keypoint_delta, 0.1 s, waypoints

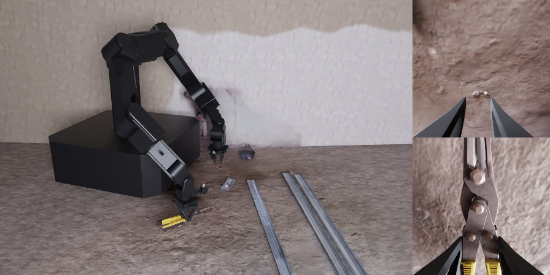R -82 828 1336, 3 100 4, 56 1 -83, 43. L 66 829 1887, 3 99 11, -96 0 28, 32. Camera 878, 0 34 94, 100 0 0

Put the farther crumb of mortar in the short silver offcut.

R506486493528501466480499538 L496510516495500508505500508
